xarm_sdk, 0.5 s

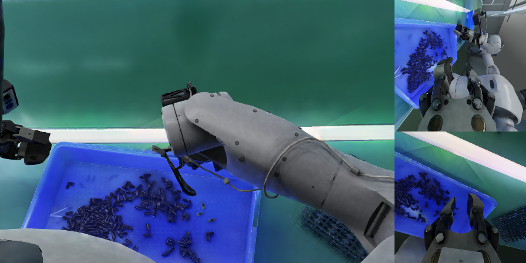R 410 -95 95, 28 10 -95, 34 -94 0, 27. L 382 184 209, 5 -95 -31, 2 -31 95, 28. Camera -3 -199 858, 53 14 -84, 7 -99 -12
right.set_servo_cartesian([409.7, -95.3, 95.2, 179.8, -17.3, 19.8])
right.set_gripper_position(190)
left.set_servo_cartesian([382.0, 183.6, 209.2, 107.9, 0.2, 3.1])
left.set_gripper_position(195)

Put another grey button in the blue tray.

right.set_servo_cartesian([547.0, -124.7, 68.6, 180.1, -16.3, 3.1])
right.set_gripper_position(200)
left.set_servo_cartesian([381.9, 183.4, 209.0, 108.0, 0.1, 3.1])
left.set_gripper_position(199)
